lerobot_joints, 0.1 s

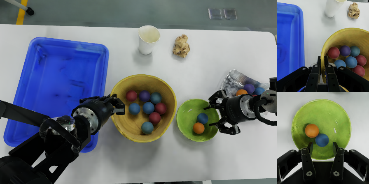R joints 68 -12 -29 74 42 -19 -18, 284 -101 62, 2 24 -97, 96 26 9, 51. L joints -5 39 -48 -104 -80 24 -21, 321 229 142, 54 -31 -78, -17 -95 26, 9. Camera 158 198 714, 30 -8 -95, -1 -100 8
{"right_j1.pos": 67.8, "right_j2.pos": -11.6, "right_j3.pos": -29.5, "right_j4.pos": 74.0, "right_j5.pos": 42.3, "right_j6.pos": -18.7, "right_j7.pos": -18.1, "right_grip.pos": 59, "left_j1.pos": -5.4, "left_j2.pos": 38.6, "left_j3.pos": -47.6, "left_j4.pos": -104.1, "left_j5.pos": -79.8, "left_j6.pos": 24.1, "left_j7.pos": -21.4, "left_grip.pos": 10}

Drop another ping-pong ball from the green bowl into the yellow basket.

{"right_j1.pos": 64.6, "right_j2.pos": -8.0, "right_j3.pos": -29.8, "right_j4.pos": 68.4, "right_j5.pos": 41.8, "right_j6.pos": -17.5, "right_j7.pos": -17.8, "right_grip.pos": 59, "left_j1.pos": -5.4, "left_j2.pos": 38.6, "left_j3.pos": -47.6, "left_j4.pos": -104.1, "left_j5.pos": -79.8, "left_j6.pos": 24.1, "left_j7.pos": -21.4, "left_grip.pos": 0}
